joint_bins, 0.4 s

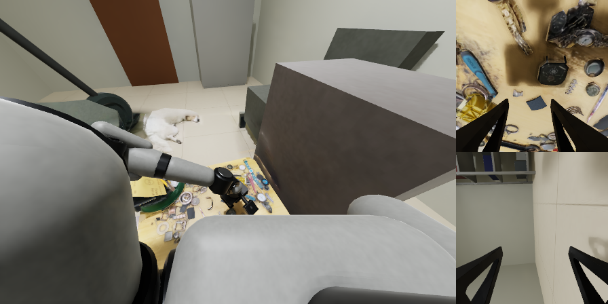R joints 34 37 17 -42 -88 -31 -86, -250 -452 -122, -99 -1 -11, 11 -1 -99, 89. L joints -59 37 -100 -117 -29 34 -55, 312 29 63, 2 -1 -100, -65 76 -2, 55. Torso joints 188. Base. Camera 64 59 629, 70 -1 -71, 0 -100 1

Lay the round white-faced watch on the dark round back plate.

128 128 128 128 128 128 128 253 135 115 151 149 140 133 118 157 128 128 128 128
